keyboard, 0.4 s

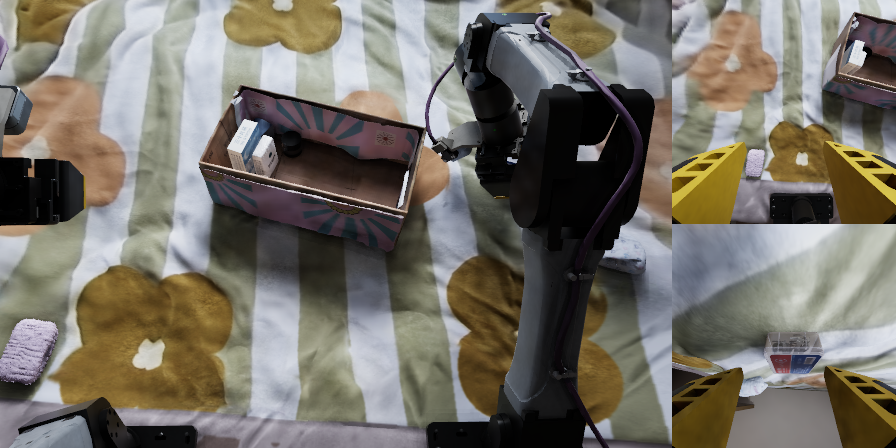R 306 616 411, 48 85 -24, 34 7 94, 79. L -314 442 257, 0 88 47, 100 -1 2, 74. Camera 704, 3 89 45, 100 -3 0

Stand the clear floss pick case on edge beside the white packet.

R> d4 f20 s3 k1 L> x1
